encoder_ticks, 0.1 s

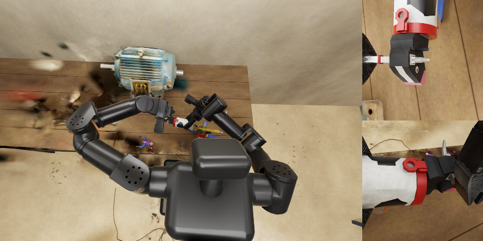R joints -38 -10 53 -93 9 77 79, 326 85 166, -36 53 -77, 85 -16 -50, 64. L joints -82 65 -97 -121 -46 -32 -58, 391 189 226, 31 -11 -95, 16 98 -6, 8. Camera 50 92 1179, 29 2 -96, 8 -100 0
1614,1937,2648,988,2151,2922,2943,64,1116,2788,946,672,1520,1683,1389,8

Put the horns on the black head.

1614,1937,2648,988,2151,2922,2943,24,1090,2728,940,774,1618,1603,1368,0
